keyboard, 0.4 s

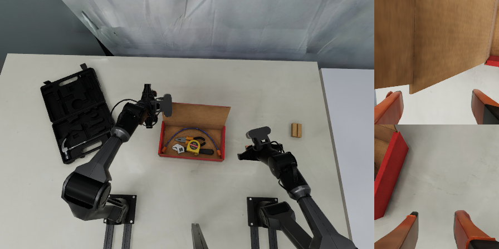R 258 832 172, -10 91 40, 97 0 24, 36. L -131 796 337, 13 88 45, 1 45 -89, 71. Camera 971, 0 95 31, 100 0 0

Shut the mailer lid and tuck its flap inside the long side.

R> a25 r2 i4 q5 j1 x5 L> d13 f8 s22 i1 e1 l1
